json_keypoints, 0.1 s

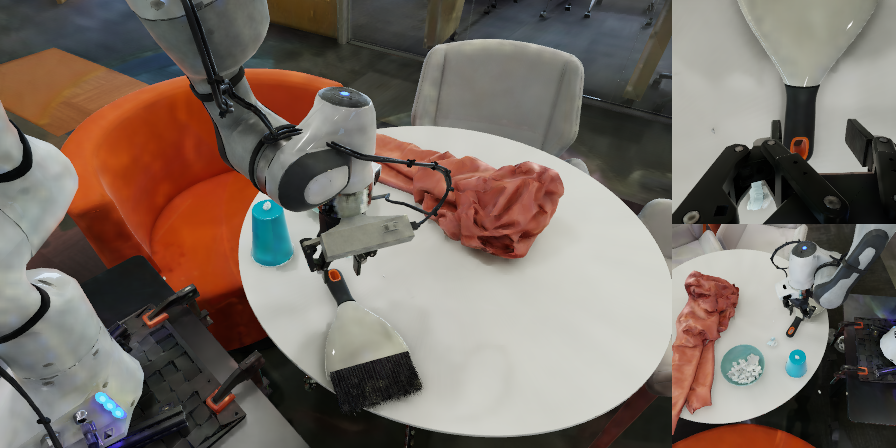R 415 -103 85, 0 1 -100, -90 43 1, 56. Camera 28 -496 701, 51 54 -67, 72 -69 -1
{"arm": {"points": [415.2, -104.3, 204.6, 449.3, -119.8, 84.4, 380.2, -87.1, 84.9]}}

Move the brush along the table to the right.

{"arm": {"points": [414.7, -107.8, 174.4, 448.3, -123.5, 54.1, 379.7, -91.0, 54.7]}}
